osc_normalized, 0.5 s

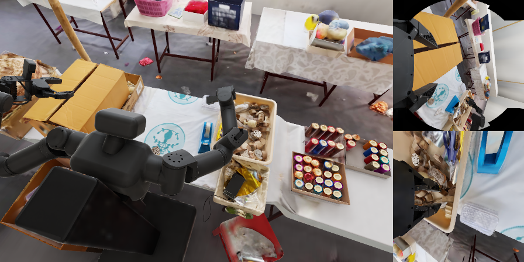R 667 -326 109, 35 -19 -91, 90 35 27, 40. L 267 429 430, 75 -32 -58, -41 -91 -2, 108. Camera -215 -385 1190, 50 17 -85, 33 -95 0

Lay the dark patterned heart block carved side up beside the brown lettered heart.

[0.023, -0.009, -0.058, 0.000, 0.000, 0.000, 0.27, 0.000, 0.000, 0.000, 0.000, 0.000, 0.000, -1.00]
